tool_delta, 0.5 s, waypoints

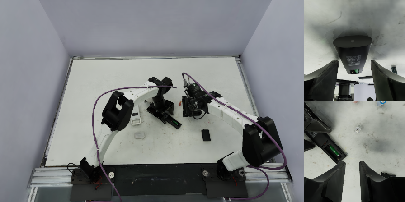R 171 869 454, -18 90 40, 98 12 15, 24. L 70 935 471, 18 97 -15, 64 0 77, 62. Camera 950, -1 85 52, 100 2 0

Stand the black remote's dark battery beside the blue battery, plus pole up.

R506472484506539450501 L500501500500500500501
